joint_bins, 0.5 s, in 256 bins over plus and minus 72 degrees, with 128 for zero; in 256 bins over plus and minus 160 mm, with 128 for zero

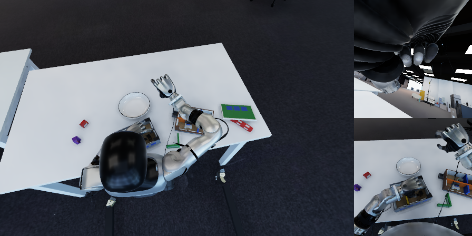R joints -82 -74 94 -10 -7 15 -37, 397 -97 231, 75 37 -55, -39 -41 -82, 28, tips -12 -76 134, -12 -117 132, 0 -81 80, 14 -82 76, 29 -85 72. L joints -4 27 -28 -21 50 -23 -19, 226 -22 50, 5 -54 -84, 54 -69 48, 38, tips -8 67 135, -11 118 133, 0 80 79, 14 84 74, 31 84 74. Camera -142 -125 831, 50 -6 -87, -14 -99 0

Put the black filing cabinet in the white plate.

128 128 128 128 128 128 128 86 128 128 128 128 128 128 128 128 128 128 128 128 128 128 128 128 127 126 133 131 126 133 103 128 128 128 128 128 128 128 128 128 128 128 128 128 128 128
